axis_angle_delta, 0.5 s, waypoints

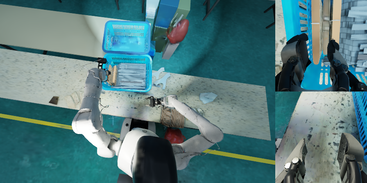R 358 14 176, -15 92 -37, 99 16 -1, 54. L 582 420 224, 46 11 -88, 10 -99 -7, 30. Camera 299 81 1013, 17 3 -98, 15 -99 0

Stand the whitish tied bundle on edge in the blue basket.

done
